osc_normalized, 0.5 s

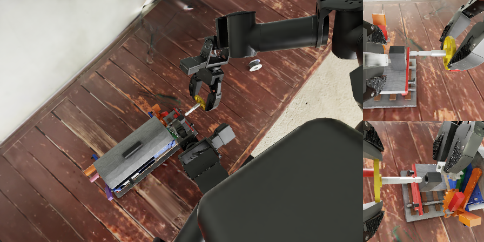R 324 -224 107, -21 54 -82, 92 -18 -35, 66. L 318 -100 130, 58 -27 -77, -77 13 -63, 20. Camera 180 48 953, 18 -20 -96, -75 -66 0

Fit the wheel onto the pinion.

[0.000, 0.000, 0.000, 0.000, 0.000, 0.000, 0.38, 0.074, -0.022, -0.020, -0.004, -0.034, -0.002, 1.00]
